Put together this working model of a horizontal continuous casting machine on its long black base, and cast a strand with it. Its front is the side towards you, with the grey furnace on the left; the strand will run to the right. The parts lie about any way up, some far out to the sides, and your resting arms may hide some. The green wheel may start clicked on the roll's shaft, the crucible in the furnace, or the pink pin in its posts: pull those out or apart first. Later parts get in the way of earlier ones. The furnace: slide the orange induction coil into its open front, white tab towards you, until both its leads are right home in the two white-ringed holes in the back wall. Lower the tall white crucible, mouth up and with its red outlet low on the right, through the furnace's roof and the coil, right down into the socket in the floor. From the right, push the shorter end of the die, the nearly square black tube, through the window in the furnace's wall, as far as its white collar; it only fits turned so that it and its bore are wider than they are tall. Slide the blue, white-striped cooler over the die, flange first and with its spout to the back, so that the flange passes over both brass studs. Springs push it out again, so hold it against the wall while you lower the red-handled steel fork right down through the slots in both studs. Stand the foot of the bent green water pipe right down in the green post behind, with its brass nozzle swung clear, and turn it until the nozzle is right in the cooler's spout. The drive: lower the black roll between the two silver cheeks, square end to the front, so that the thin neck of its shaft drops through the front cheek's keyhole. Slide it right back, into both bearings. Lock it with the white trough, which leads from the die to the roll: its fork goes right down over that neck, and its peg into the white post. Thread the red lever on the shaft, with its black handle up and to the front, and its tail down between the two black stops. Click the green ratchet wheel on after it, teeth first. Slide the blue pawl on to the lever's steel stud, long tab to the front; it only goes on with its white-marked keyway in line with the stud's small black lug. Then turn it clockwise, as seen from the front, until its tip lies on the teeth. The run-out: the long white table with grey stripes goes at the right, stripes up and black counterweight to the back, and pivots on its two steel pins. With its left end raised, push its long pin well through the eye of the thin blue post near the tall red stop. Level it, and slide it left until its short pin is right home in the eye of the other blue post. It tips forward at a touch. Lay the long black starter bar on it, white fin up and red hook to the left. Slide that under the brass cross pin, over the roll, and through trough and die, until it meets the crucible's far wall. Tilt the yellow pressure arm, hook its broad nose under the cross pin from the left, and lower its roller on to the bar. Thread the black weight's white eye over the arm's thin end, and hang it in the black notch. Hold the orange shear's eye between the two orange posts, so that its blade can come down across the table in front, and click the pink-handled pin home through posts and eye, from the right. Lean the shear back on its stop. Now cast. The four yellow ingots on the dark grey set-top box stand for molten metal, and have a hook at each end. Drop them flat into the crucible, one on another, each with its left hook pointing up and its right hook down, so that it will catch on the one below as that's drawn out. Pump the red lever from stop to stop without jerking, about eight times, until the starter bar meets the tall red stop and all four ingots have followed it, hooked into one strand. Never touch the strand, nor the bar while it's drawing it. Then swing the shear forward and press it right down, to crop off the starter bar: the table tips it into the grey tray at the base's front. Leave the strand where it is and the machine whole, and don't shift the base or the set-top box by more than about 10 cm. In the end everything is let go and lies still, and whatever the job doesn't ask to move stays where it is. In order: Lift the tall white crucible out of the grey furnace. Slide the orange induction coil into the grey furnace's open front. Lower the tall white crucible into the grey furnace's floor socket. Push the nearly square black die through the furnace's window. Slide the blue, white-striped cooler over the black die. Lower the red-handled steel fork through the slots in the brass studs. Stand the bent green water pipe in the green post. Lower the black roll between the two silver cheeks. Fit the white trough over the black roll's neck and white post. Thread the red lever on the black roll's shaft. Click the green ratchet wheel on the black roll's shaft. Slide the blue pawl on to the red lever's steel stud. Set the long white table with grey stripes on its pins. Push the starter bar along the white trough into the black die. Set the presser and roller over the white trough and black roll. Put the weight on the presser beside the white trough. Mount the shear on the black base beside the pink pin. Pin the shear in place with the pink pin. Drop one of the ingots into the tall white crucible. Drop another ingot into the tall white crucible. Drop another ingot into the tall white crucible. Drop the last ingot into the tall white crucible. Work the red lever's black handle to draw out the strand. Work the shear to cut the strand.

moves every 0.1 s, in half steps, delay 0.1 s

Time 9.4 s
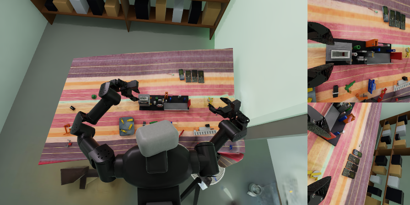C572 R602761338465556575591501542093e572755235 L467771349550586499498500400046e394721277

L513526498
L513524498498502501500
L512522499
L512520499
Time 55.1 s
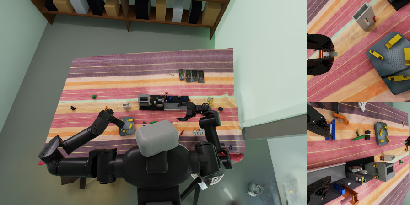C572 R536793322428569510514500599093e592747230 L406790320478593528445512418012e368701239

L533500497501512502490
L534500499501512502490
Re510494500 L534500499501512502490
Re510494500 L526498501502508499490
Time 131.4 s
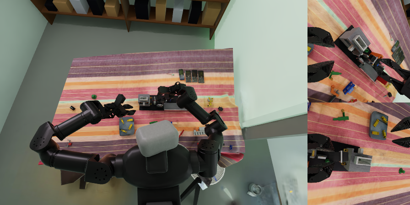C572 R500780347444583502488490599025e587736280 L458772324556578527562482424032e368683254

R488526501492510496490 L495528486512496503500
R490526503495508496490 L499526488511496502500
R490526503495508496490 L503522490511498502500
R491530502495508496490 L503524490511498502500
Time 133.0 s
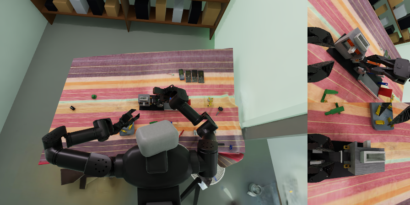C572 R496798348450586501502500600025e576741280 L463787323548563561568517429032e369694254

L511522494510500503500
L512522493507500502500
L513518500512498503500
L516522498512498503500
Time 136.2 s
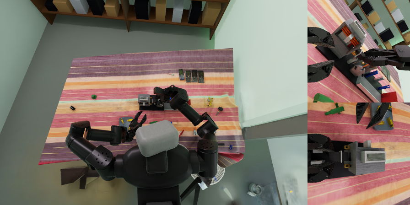C572 R496798348449586501502501600025e576741280 L474799324541543581570542442032e383714270

R487498500
R488498501
R488498501
R488498501
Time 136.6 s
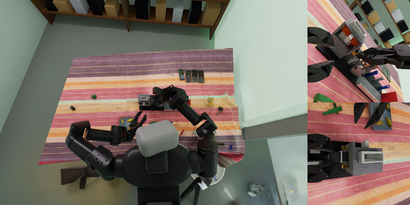C572 R494798348448586501502501600025e575742280 L474799324541543581570542442032e383714270

R491498502
R490498500
R490498500
R487498500
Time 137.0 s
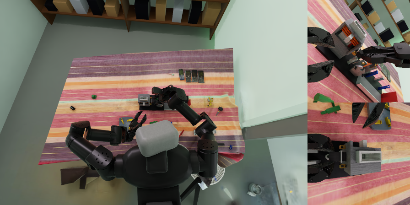C572 R492798348448586501502501600025e574742280 L474799324541543581570542442032e383714270

R490498500
R490498500
R489498498
R489498498
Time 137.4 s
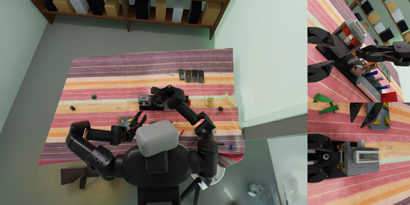C572 R491798348448586501502501600025e573742281 L474799324541543581570542442032e383714270

R490498500
R492498499
R496498498
hold
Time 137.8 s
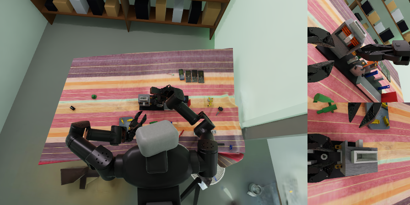C572 R490798348449586501502501600025e572742281 L474799324541543581570542442032e383714270

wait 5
R497498500500500500516
R497498500500500500516
R497500500500500500514
R501502502500500500506
hold
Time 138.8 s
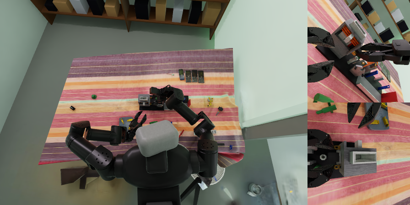C572 R489798348448586501502500600038e572742281 L474799324541543581570542442032e383714270

hold
R504502502
R504502502
R510490503
R516480501
R518474504
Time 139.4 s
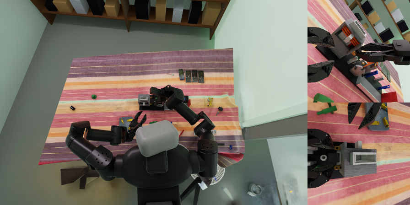C572 R490797347448586500502501600039e572741281 L474799324541543581570542442032e383714270

R514478505
R517480499500502500517
R521480494500502500517
R524480495500502500513
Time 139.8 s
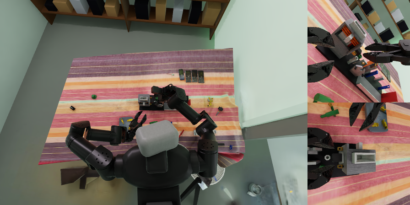C572 R493792347448586501502501600046e575740282 L474799324541543581570542442032e383714270

R524482492500502500505
R523482490
R523482490
R516488495
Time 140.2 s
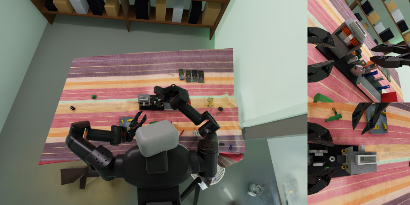C572 R497788345448586501503500600054e579740280 L474799324541543581570542442032e383714270

R517496489
R520500480
R523502477
R523502477
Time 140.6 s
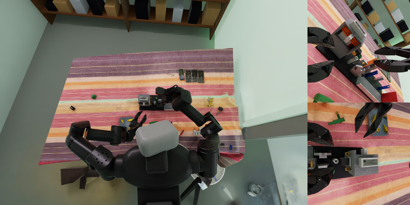C572 R500787343448586501503500600054e583740278 L474799324541543581570542442032e383714270

R523502477
R522502476498502501500
R522502476
R518502484
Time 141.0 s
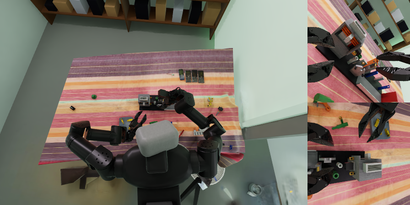C572 R504787338448585501503500600054e587740274 L474799324541543581570542442032e383714270

R519502485
R521502481500504500500
R523502477
R521502479
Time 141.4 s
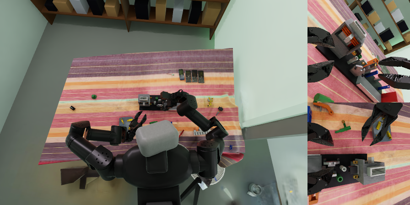C572 R507787334448585501504501600054e590741270 L474799324541543581570542442032e383714270

R523502480
R524502479
R523502477
R516502485
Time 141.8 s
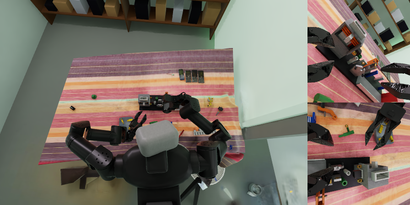C572 R511787330448585502504501600054e594741266 L474799324541543581570542442032e383714270

R516502485
R519500483500504500500
R524502479
R523502477
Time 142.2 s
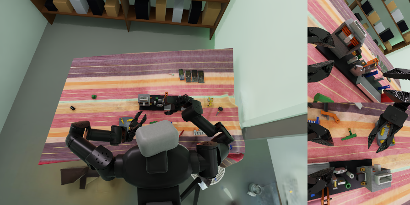C572 R514787326448585502505501600054e597740261 L474799324541543581570542442032e383714270

R524502479
R521500479
R523502480
R516502485
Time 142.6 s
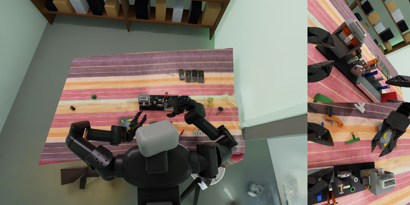C572 R519787321448585502506501600054e601739256 L474799324541543581570542442032e383714270

R518502484
R521502481501502502500
R524504479
R523504477
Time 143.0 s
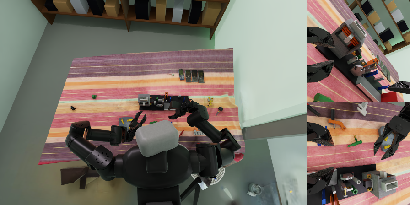C572 R522787318447585503506500600054e604738251 L474799324541543581570542442032e383714270

R523504477
R524504479500502500500
R524504479
R518502484
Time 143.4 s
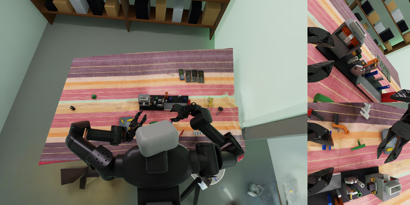C572 R526787313447585503506501600054e607736245 L474799324541543581570542442032e383714270

R516506485
R519508483500502500500e505498466
R524510479e505496461
R523510477
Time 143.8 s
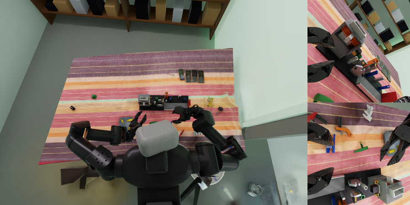C572 R529788310447585503507500600054e609735239 L474799324541543581570542442032e383714270

R521510479499504498500
R521510479
R521510479
R518508484
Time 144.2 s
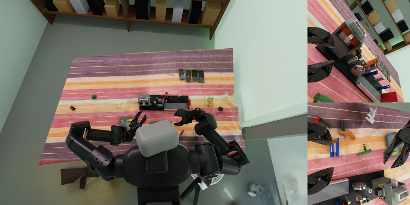C572 R533790306447585504508501600054e610733233 L474799324541543581570542442032e383714270

R518508487
R516508488
R516508485
R515508486
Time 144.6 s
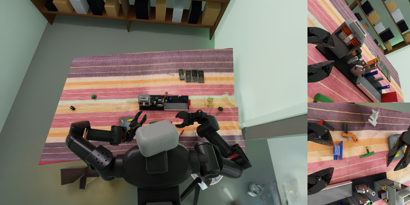C572 R535791303447585504508501600054e611731228 L474799324541543581570542442032e383714270

R514506489
R513506490
R511506492500502500500
R510506493
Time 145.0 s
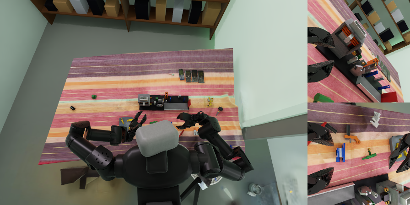C572 R537792300447585504509501600054e612730225 L474799324541543581570542442032e383714270

R511504494
R509504496
R509506496
R508506494
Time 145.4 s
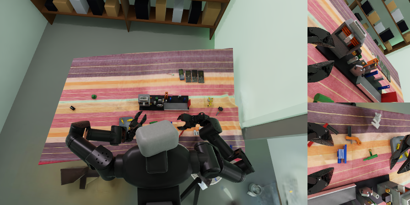C572 R539793299447585504509501600054e612729223 L474799324541543581570542442032e383714270

R510506493
R510506493
R509506496
R509504496
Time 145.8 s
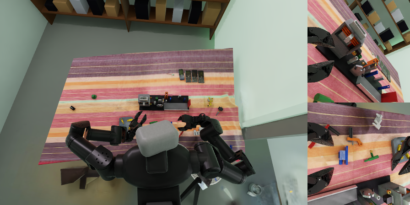C572 R540794298447585504509501600054e612728221 L474799324541543581570542442032e383714270

R511504494
R510506493
R506504495
R504504499
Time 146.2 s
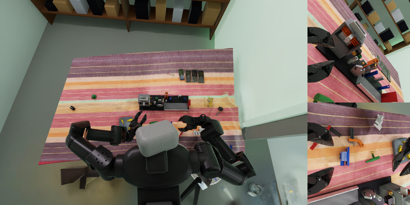C572 R541794296447585504509501600054e613727219 L474799324541543581570542442032e383714270

R504502502
R504502502
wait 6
R493510500501502502500
R487520500
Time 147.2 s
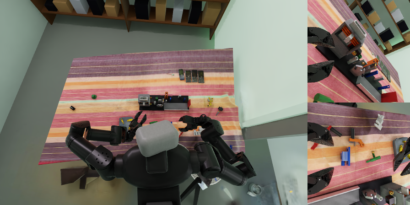C572 R541795297447585505510501600054e612727219 L474799324541543581570542442032e383714270

R483526498
R483526501
R482524503
R486516501
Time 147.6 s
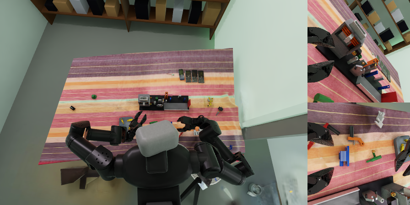C572 R538800297446584505510501599054e611729219 L474799324541543581570542442032e383714270

R486516501500500503500
R484522502
R484526502
R484524502
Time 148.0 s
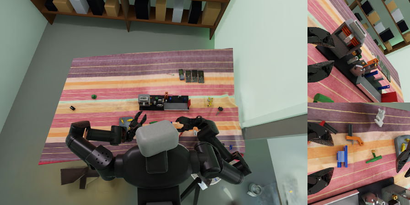C572 R536804297446584505511501599054e609731220 L474799324541543581570542442032e383714270

R484524502
R486518501
R484518502
R482520503501500502500
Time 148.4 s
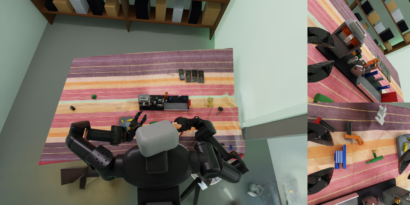C572 R533808297446584505511501599054e607734221 L474799324541543581570542442032e383714270

R481524502
R488516501
R491512502
R490514503
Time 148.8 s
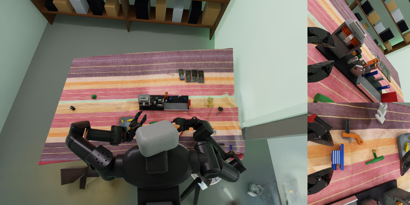C572 R530812297445583505511501599054e605736222 L474799324541543581570542442032e383714270

R488514501
R491510502
R495504504500500500460
R497500502500500500460
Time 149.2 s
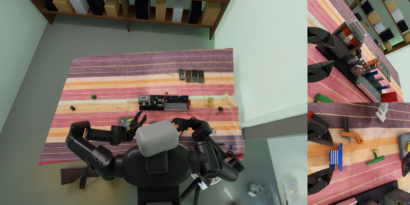C572 R529815297445583505511501599051e604737222 L474799324541543581570542442032e383714270

R498500501502500499460
R499500498500500500465
R499500498500500500465
R499500498500500500465
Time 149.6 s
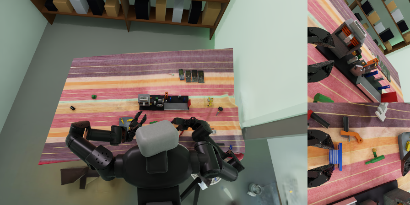C572 R528815298445583506511500599037e604737222 L474799324541543581570542442032e383714270

R500488500
R500476500
R500478500
R500478500
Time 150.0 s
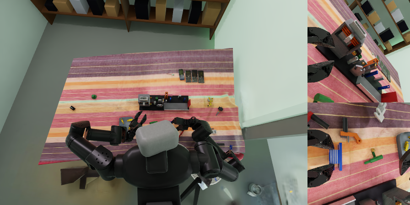C572 R528812298445583506511500599037e605737222 L474799324541543581570542442032e383714270

R500472497
R500466500
R499468498
R500480500
